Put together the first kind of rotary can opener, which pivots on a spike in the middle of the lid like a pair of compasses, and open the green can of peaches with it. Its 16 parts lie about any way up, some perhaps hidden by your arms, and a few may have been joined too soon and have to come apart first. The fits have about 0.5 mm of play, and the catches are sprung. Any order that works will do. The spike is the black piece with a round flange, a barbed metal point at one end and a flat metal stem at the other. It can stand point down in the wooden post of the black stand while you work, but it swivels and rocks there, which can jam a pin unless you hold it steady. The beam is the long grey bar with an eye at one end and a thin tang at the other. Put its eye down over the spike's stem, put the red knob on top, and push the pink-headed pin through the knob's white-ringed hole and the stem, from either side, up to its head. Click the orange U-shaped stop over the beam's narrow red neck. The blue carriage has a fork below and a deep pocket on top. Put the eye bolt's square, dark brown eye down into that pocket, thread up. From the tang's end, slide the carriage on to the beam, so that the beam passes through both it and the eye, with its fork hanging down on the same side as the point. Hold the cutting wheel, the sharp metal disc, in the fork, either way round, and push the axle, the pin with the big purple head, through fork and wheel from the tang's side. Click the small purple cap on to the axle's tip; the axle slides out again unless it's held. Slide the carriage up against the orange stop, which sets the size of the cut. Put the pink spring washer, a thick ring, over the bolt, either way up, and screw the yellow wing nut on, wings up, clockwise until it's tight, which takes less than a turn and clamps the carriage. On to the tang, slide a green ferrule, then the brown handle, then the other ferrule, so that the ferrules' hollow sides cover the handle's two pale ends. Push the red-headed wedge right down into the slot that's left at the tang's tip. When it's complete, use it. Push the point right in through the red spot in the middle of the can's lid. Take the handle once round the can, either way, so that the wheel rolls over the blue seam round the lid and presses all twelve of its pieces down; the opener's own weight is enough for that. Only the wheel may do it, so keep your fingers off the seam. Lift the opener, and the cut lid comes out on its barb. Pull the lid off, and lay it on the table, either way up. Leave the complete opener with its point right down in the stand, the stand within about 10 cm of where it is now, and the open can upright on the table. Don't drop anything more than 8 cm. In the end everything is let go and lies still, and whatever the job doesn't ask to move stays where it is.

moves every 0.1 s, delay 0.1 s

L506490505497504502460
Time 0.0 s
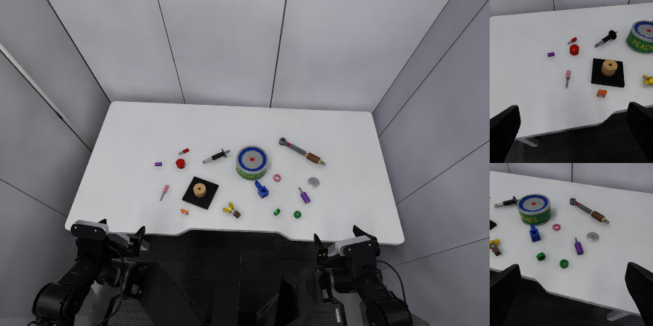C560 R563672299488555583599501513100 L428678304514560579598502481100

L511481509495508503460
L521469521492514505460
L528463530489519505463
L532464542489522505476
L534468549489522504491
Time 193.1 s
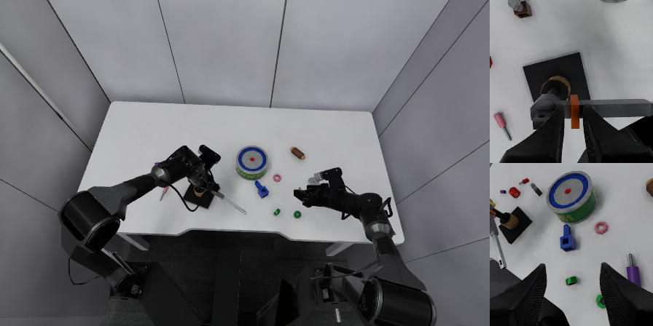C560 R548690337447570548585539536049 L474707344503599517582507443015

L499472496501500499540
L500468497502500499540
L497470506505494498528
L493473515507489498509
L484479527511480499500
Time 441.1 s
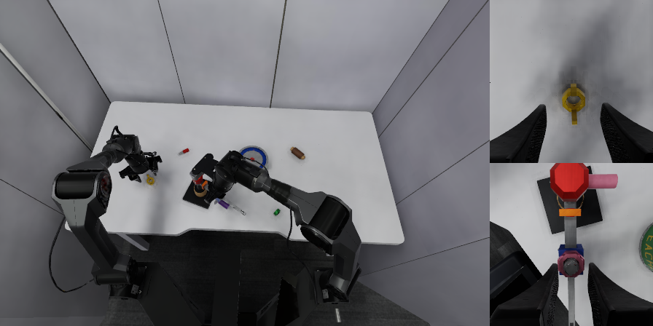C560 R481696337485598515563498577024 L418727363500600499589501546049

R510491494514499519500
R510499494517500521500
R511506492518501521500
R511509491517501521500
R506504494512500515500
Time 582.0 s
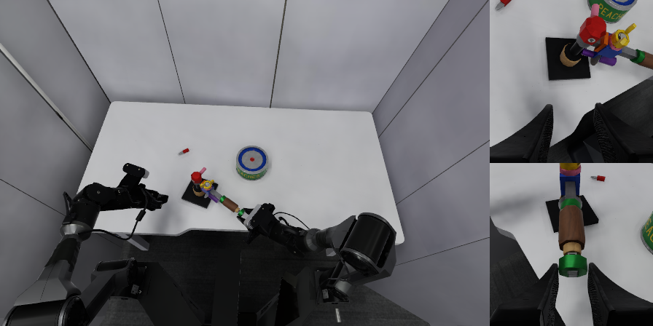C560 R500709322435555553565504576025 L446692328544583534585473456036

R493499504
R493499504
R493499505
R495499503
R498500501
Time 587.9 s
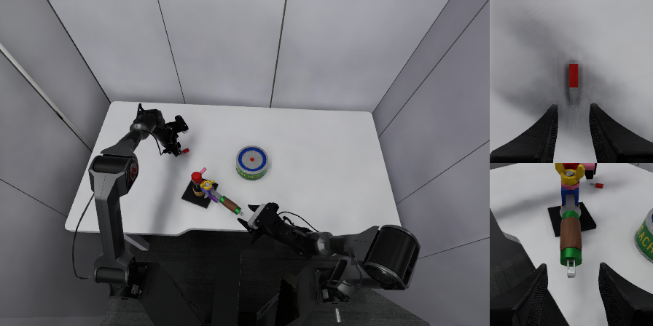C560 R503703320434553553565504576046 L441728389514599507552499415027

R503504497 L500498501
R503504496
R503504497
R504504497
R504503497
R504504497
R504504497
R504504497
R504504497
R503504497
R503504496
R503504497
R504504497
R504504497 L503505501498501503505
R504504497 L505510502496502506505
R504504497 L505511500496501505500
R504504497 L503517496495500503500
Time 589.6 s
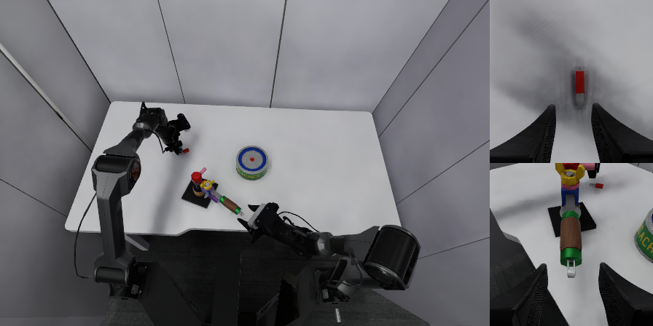C560 R503703320434553553565504576046 L442727391510599509549503413031

R504504497 L501518495495499501500
R504504497 L500518496496499501500
R504504497 L500514497497498500500
R503504497 L500513497
R503503497 L500514497
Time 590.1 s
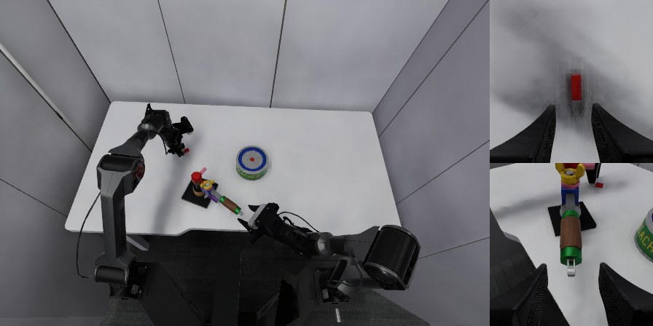C560 R503704320435554553565504576046 L442731390508599506549501413031

R502502499 L501516497
R501501499 L501518497497499500500
R501501499 L501517496497499500500
R501501499 L501513495497499500500
L500510496
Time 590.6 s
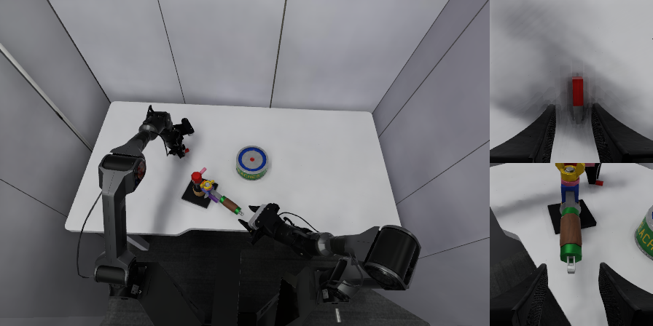C560 R503704320435554553565504576046 L442734391508599506549501413031

L500509496
L500509495
L500509495
L500509495
L500509495497499500500
L500509495497499500500
L500507496
L500506496
L500506496
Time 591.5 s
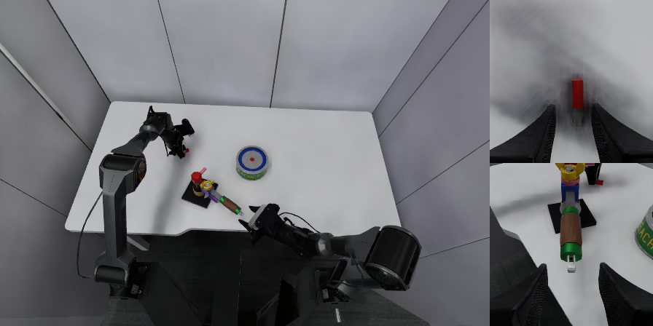C560 R503704319435555553565504576046 L442735391508600506549501413031

L500506496
L500506496
L500506496
L500506496
L500505497
L500503497
L500503497499499500469
L500503498499499500469
L500503498499499500482
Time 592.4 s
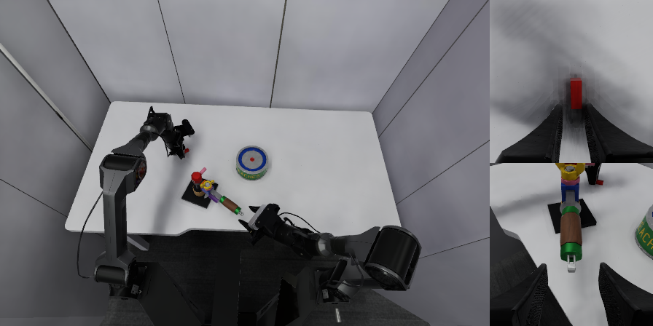C560 R503704319435555553565504576046 L443735390508600505549500413013

L499503499499500500492
L499503499499500500492
L499503499499500500492
L499503499
L499503499
L499503499
L499502499
L499502499
L499502499
L499502500
L499502499
L499502499
L499502499
L499502499
L499502499
L499502499
L499502499
L499502499
hold
L499502500
L499502500
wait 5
R507488495500501501481 L500492499
R513477490500501502481 L500483498
R520467489499502502490 L498477501503497502492
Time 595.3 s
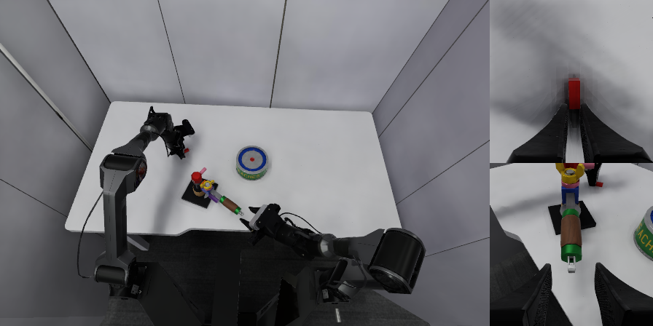C560 R504701319435553554565504576034 L443735390508600504550500413009

R523463489497504501500 L496472505507495504492
R518461498492506499500 L492460512516489507492
R511458507487507498500 L492451517523485510492
R497455519483506498500 L497441522531484509492
R488456527481505498500 L501436524536484506492
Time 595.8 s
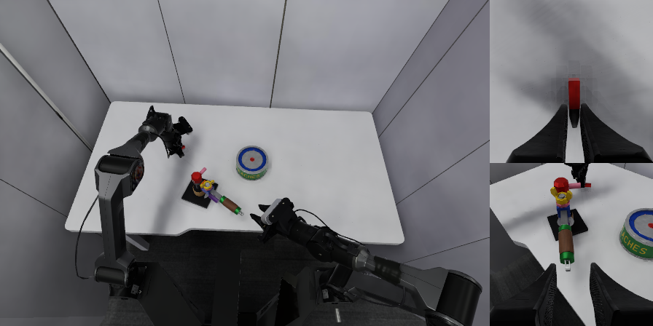C560 R511685318438558553570511570028 L440729391498599515559513421009

R478461536480503499500 L511431521538488500492
R473468543480501500500 L519429518540491494492
R470478551480499501500 L533428508538497487492
R469484555479499503500 L544428500537501482492
R471492560479498505500 L556434487532508476492
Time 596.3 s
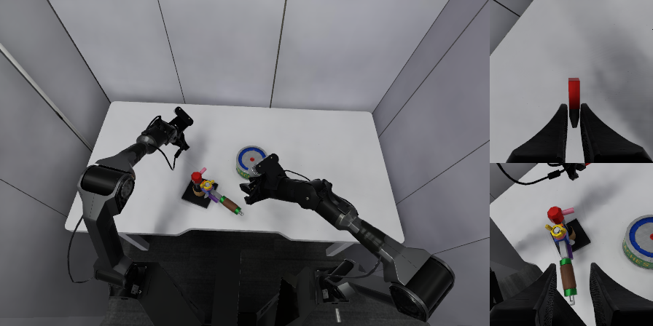C560 R502671335439570538573530562028 L445710398495583556571542444009

R473498562479498507500 L563439476527512473492
R477505556479497508500 L565449464519516471492
R479508548478497508500 L565456455513518471492
R483508530480496507500 L561465446507520473492
R486505516483497505500 L558471441502521474492
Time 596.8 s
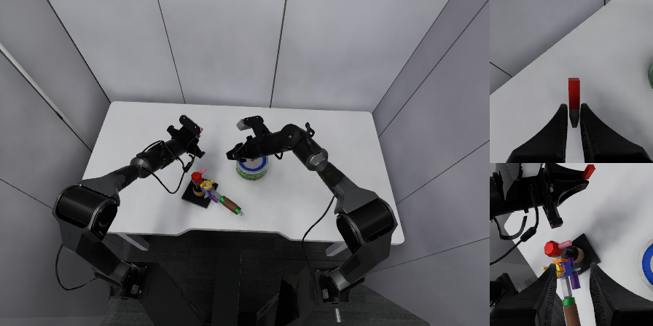C560 R492672359432572515568553551028 L469695386530562572576531442009

R492502505489498503500 L550478440498521478492
R496499502494499502500 L543483442496519480492
R499498502497500502500 L532485452496514484492
R500498503 L524486460496512488492
R500499503 L515485475499508492492
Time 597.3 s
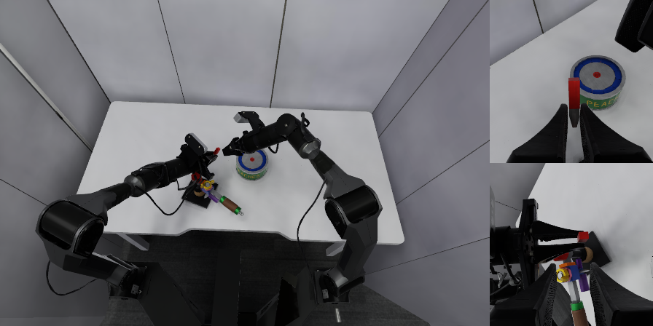C560 R489673362429571506565561546028 L485692364559556558566508425009

R500499503 L510484486501505495492
R501499503 L507484493503503496492
R501499503 L505484495503502496492
R500499502 L505484495503502497492
R500499502 L504484495503501497492
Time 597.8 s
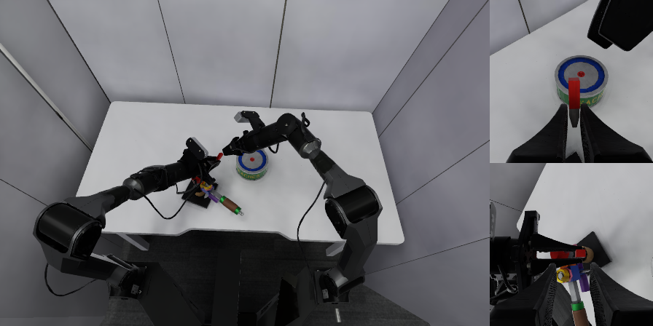C560 R489673362429570506565561546028 L487692360563556554563503422009

R500499502 L504484496503501497492
R500499502 L504484496504501497492
R500499502 L504484496504501497492
R500499503 L503485497503501497492
R500500502 L503484497503501497492
L503484497504502497492
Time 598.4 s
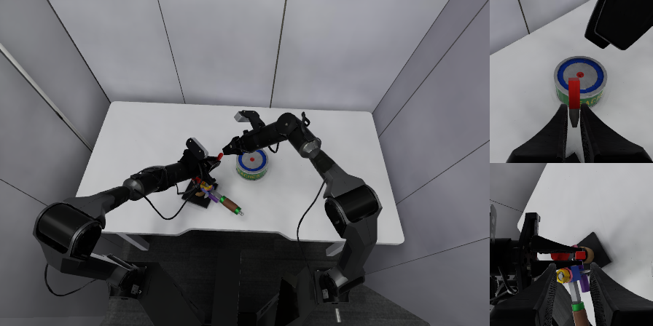C560 R489673362429570506564562546028 L487692359564555554563503422009

L503484497504502498492
L503484497504502498492
L503484497503501498492
L503484497504501497492
L503484497504501497492
L503484497504501497492
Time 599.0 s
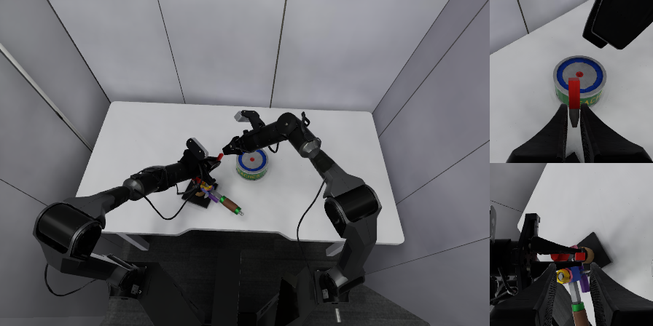C560 R489673363429570505564562545028 L487692359564555553563503422009

L503484497503501498492
L503484497503502498492
L503484497504502498492
L503483498504501497492
L503483498504501497492
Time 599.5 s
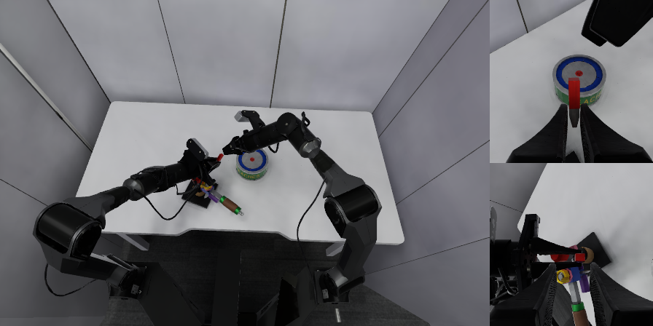C560 R489673363429570505564562545028 L487692359564556553562503422009

L503483498504501497492
L503483498504501497492
L503483498504501497492
L503483498504501497492
L503483498504501497492
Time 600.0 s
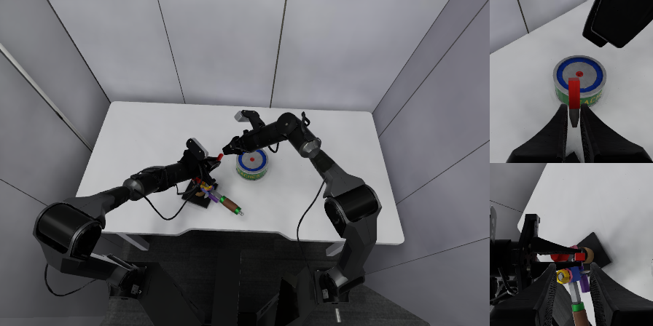C560 R489673363429570505564562545028 L487692359564556553563503422009

L503483498504501497492
L503484498504501497492
L503484498504501497492
L503484497504501498492
L503484497503502498492
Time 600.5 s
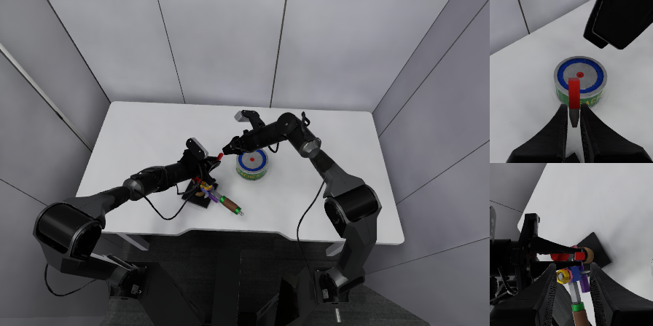C560 R489673363429570505564562545028 L487692359564555554563503422009

L503484497503502498492
L503484497503501497492
L503483498504501497492
L503483499504501497492
L503483498504501497492
